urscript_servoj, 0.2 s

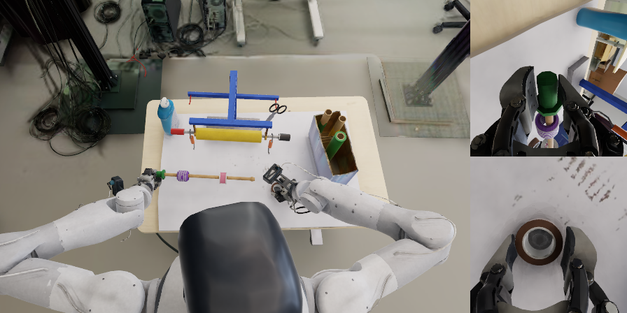R joints 7 -24 -41 -118 -11 8 30, 383 -183 20, 36 39 -85, 73 -68 0, 52. L joints 8 -15 26 -129 -102 4 45, 419 273 110, 71 -6 -70, 70 -5 71, 22. Camera 8 -3 1213, 40 -1 -92, -2 -100 1
servoj([0.1197, -0.4214, -0.7186, -2.0565, -0.1962, 0.1432, 0.5259]) # right
rq_move(150) # right
servoj([0.1437, -0.2607, 0.4574, -2.2464, -1.7734, 0.0685, 0.7767]) # left
rq_move(211) # left

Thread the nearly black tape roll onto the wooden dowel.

servoj([0.1322, -0.4095, -0.7075, -2.0712, -0.1878, 0.1411, 0.5539]) # right
rq_move(234) # right
rq_move(255) # left
